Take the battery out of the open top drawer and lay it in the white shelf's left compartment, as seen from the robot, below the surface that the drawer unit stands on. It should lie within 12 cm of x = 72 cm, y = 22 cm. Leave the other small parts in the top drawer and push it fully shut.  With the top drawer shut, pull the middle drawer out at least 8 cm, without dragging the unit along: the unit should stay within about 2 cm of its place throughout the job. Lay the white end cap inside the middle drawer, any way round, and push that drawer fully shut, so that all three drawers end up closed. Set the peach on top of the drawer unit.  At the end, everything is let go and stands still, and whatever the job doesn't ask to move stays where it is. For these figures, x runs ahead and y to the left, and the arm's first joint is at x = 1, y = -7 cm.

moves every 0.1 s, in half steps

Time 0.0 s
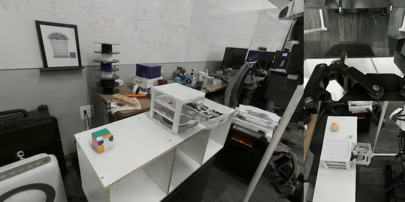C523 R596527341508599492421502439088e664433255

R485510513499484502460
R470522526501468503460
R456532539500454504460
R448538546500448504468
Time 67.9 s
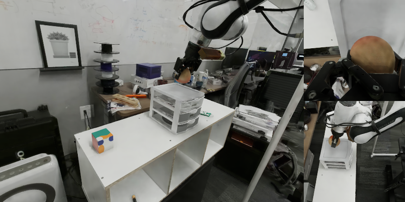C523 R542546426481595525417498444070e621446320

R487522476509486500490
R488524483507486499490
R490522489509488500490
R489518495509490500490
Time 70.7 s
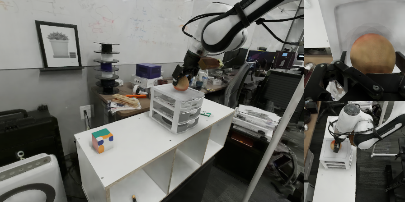C523 R540552424479594528421500439088e621446320

R520416472
R527398460
R533388452
R539382445
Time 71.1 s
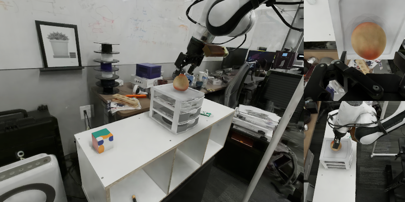C523 R541538422478593529420500439088e624442314

R543382441
R537418449
R528454458
R521486468
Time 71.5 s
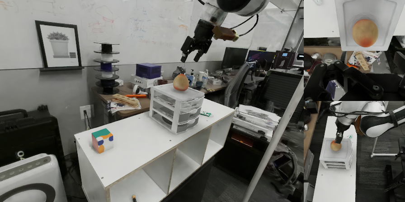C523 R545525418478593529420500439088e628437307

R515504476
R511508481
R509504484
R509498486
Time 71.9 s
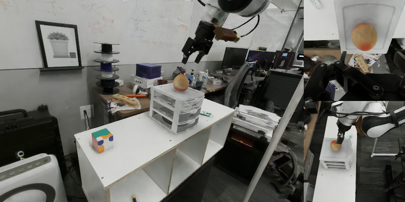C523 R545526416479594528420500440088e629437306

R507494490
R505494494
R503496495
R501498498
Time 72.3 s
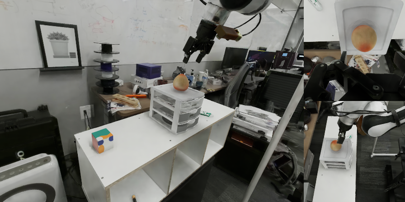C523 R546526415479594527420500440088e629436305

hold
hold
hold
hold
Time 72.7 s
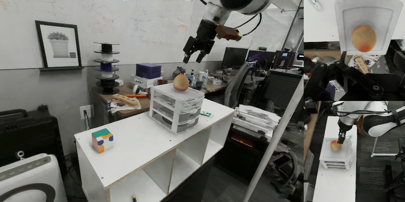C523 R546525415479594527420500440088e629436305

hold
hold
hold
hold
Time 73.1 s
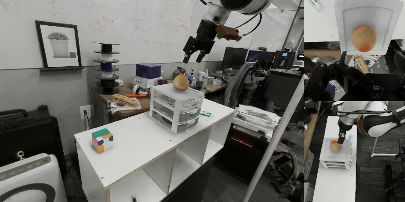C523 R546526415479594527420500440088e629436305

hold
hold
hold
hold
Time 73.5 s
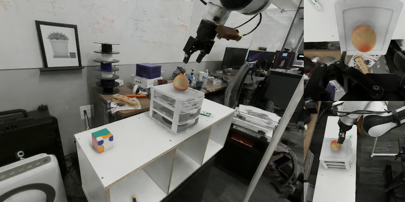C523 R546526415479594527420500440088e629436305

done
